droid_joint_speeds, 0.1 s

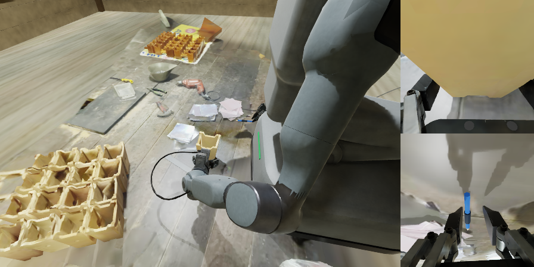R joints -85 23 -50 88 -117 -38 -27, 16 -399 28, 50 5 -86, -10 99 0, 29. L joints 44 -57 42 -64 -15 -21 35, 268 -32 45, -3 -86 -51, -100 3 0, 85. Camera 198 572 809, 12 -70 -70, -98 -17 0

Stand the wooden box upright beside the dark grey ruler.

[0.00, 0.00, 0.00, 0.00, 0.00, 0.00, 0.00, 0.71, -0.02, -0.01, 0.01, 0.01, -0.01, -0.01, 0.01, 0.00]
